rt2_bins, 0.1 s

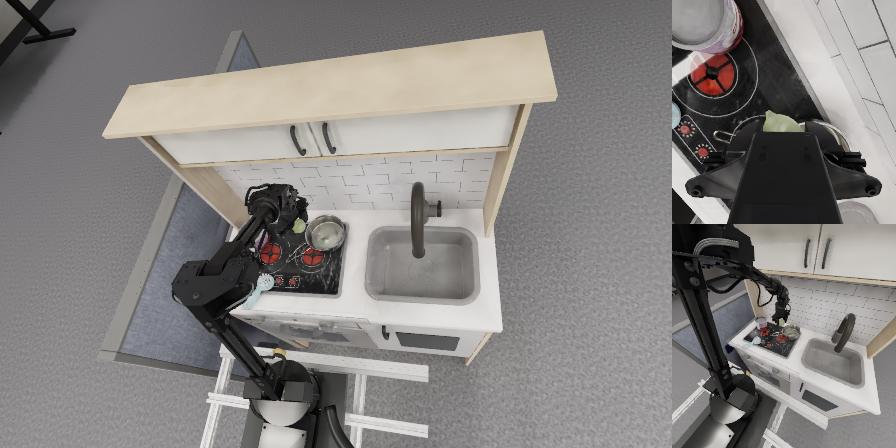R 350 65 76, 9 16 -98, 87 -50 0, 35. Camera 5 -251 746, 44 28 -85, 15 -96 -24

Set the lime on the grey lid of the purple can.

0 127 138 131 130 128 117 119
